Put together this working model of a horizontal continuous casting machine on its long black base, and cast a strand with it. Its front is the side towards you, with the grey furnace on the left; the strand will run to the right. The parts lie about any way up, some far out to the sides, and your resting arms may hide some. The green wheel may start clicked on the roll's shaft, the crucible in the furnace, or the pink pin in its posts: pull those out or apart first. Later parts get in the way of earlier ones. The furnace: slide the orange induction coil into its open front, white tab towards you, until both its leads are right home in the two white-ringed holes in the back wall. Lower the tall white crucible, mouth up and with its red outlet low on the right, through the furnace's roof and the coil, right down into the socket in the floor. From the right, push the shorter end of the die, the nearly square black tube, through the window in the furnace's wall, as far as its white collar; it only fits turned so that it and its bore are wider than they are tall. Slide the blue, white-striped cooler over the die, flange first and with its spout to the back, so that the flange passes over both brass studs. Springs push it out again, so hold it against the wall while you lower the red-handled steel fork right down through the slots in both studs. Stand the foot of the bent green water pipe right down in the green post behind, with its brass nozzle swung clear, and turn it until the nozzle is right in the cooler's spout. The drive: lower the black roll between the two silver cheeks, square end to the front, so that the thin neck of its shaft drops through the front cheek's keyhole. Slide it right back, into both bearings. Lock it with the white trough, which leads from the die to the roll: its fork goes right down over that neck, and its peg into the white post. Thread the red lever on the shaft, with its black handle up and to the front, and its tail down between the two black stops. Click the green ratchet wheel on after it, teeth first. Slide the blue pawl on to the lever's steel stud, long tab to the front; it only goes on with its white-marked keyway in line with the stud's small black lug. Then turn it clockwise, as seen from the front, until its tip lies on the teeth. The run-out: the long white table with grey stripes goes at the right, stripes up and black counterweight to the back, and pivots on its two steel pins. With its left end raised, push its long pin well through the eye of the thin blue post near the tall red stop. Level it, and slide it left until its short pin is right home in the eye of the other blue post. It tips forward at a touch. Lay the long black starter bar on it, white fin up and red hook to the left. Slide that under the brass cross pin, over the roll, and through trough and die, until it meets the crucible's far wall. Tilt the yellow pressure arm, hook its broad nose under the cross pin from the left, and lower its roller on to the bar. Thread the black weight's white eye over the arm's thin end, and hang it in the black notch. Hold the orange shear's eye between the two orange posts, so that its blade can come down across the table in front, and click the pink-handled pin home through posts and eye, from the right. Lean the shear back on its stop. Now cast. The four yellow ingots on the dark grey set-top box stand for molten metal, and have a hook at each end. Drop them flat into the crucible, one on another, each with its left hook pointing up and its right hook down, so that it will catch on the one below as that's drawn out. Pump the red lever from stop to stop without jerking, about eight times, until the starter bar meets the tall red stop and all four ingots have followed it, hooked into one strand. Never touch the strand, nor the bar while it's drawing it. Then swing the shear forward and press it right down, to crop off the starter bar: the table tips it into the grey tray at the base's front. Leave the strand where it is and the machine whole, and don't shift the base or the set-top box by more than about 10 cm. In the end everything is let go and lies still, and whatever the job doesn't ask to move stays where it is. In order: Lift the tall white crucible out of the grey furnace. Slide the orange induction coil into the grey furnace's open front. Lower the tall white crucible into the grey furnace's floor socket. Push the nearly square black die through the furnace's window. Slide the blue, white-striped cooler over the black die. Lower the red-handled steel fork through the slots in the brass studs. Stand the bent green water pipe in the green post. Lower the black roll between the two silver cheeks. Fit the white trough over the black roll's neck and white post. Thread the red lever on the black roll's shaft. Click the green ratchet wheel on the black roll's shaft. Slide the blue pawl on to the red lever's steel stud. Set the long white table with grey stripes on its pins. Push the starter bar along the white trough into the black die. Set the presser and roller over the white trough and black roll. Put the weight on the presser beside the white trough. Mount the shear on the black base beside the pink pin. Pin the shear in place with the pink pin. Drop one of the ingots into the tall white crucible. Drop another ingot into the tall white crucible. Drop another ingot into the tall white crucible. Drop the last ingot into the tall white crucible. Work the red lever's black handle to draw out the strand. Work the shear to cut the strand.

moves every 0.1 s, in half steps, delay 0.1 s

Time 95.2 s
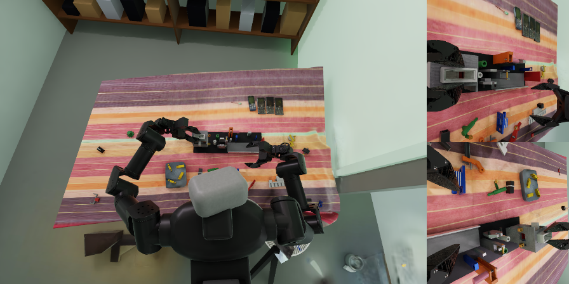C572 R536793322428569510514500599093e593747231 L475783348571571499496502400027e397732269

L500506503
L500506503
L498506501
L498506501
L500506503
L500506503
L498506501
L498506501
L500506503
L500506503
L501502502
L501500502
L501500502500500500516
L501500502500502500516
L500500500500500500514
